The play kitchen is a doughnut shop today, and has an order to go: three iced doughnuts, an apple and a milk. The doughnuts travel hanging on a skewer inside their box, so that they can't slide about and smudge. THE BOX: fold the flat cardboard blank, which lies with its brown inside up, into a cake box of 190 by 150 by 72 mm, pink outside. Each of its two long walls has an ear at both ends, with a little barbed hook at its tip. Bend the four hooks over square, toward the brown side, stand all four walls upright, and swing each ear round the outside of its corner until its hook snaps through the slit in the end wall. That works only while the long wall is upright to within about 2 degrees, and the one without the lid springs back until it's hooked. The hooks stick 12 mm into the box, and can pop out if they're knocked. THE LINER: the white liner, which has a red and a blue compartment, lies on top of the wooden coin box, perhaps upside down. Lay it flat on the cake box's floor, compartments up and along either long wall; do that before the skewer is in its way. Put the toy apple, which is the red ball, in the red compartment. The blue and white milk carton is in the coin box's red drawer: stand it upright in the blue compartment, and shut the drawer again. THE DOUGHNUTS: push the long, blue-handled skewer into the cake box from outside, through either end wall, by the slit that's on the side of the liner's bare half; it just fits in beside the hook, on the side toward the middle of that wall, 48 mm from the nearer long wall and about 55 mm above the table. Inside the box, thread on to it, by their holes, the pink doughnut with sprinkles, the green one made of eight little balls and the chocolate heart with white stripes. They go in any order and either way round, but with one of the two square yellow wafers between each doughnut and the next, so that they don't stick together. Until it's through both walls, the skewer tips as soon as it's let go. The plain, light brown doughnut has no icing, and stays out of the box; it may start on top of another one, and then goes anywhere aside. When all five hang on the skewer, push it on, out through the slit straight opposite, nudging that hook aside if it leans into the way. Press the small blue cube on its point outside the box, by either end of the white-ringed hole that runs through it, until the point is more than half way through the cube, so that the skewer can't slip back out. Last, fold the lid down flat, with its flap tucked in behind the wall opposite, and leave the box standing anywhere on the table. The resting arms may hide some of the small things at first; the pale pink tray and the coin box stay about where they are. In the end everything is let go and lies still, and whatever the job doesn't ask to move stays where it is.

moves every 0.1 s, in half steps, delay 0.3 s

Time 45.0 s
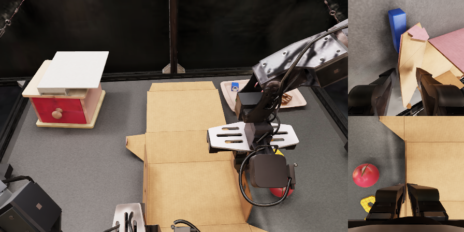C543 R533617334501600500600499505003 L495626301548579539496458591031

L502468542460498496500
L503476538468496494500
L503486530476494496500
L501490521482496498500
L501492521484498498500
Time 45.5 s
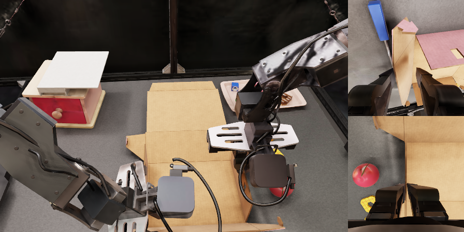C543 R533617334501600500600499505003 L495619307550586515497485599031

L501492521484498496500
L503494519488496497500
L502496515492496498500
L503496511
L504496509
